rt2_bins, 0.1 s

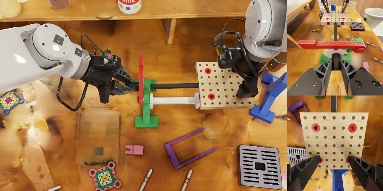R 418 -236 146, -1 -2 -100, 100 -2 -1, 72. L 422 63 129, -1 -70 -72, -100 1 0, 24. Camera 94 39 784, 42 -1 -91, -4 -100 0

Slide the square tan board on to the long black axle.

0 128 130 128 128 128 128 164 128 128 128 128 128 128 255
